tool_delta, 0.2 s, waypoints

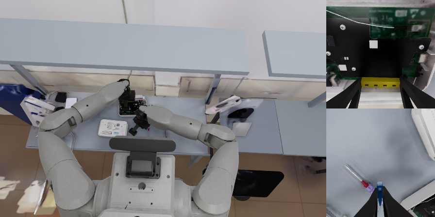R -99 1310 424, -6 100 -6, -79 -1 61, 8. L -205 1340 610, 0 100 0, -100 0 -3, 55. Camera 1372, 2 92 38, 100 -2 0

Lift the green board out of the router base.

R500500500500500500492 L499502498499500500459
